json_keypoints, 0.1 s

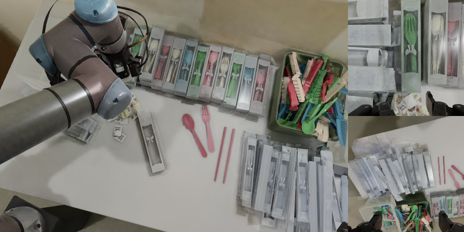R 371 -373 401, 44 1 -90, 4 100 3, 87. L 561 230 117, 0 0 -100, 24 -97 0, 52. Camera 310 -59 856, 24 11 -96, 42 -91 0
{"right": {"points": [317.5, -374.6, 508.3, 368.7, -426.5, 399.0, 372.6, -319.4, 402.6]}, "left": {"points": [561.0, 230.2, 237.3, 569.6, 195.4, 117.2, 552.1, 265.3, 117.4]}}

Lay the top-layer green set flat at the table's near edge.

{"left": {"points": [559.6, 227.9, 229.1, 568.3, 193.0, 109.1, 550.4, 263.2, 109.2]}}
